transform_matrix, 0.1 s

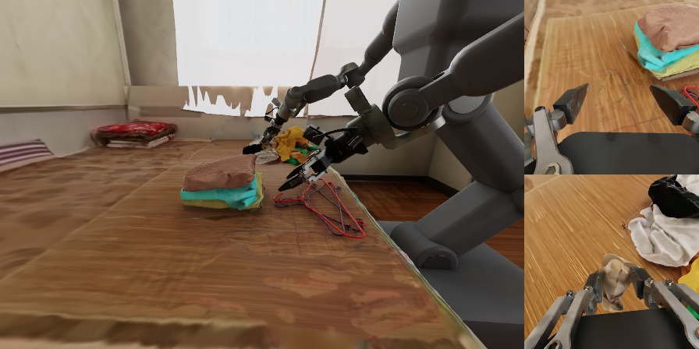R 557 -413 140, 51 -30 -81, -52 -86 0, 39. L 457 291 177, 77 -19 -62, -24 -97 0, 86. Camera 473 792 364, 7 -95 -32, -100 -8 1
right matrix: 0.691 -0.517 0.506 0.557 -0.420 -0.856 -0.301 -0.413 0.589 -0.005 -0.808 0.140; gripper: 0.039
left matrix: 0.598 -0.238 0.765 0.457 -0.147 -0.971 -0.187 0.291 0.788 0.000 -0.616 0.177; gripper: 0.086

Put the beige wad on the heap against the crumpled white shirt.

right matrix: 0.694 -0.502 0.517 0.576 -0.403 -0.865 -0.299 -0.483 0.597 -0.001 -0.802 0.148; gripper: 0.000
left matrix: 0.597 -0.237 0.766 0.457 -0.148 -0.971 -0.186 0.291 0.788 -0.002 -0.615 0.177
